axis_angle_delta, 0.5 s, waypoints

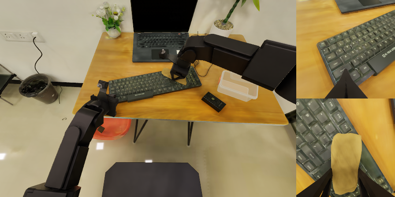R 633 -100 44, 12 16 -98, 93 -36 6, 43. L 518 174 33, 81 -26 -53, -31 -95 -1, 0. Base. Camera 222 27 519, 51 0 -86, 1 -100 0

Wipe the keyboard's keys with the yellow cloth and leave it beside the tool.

right position: -1.5 8.0 -0.1; rotation: 0.93 -0.35 0.08 3.4; gripper: 4.1
left position: -0.5 0.0 -0.9; rotation: 0.17 0.97 -0.18 1.9
base: 0.0 0.0 0.0
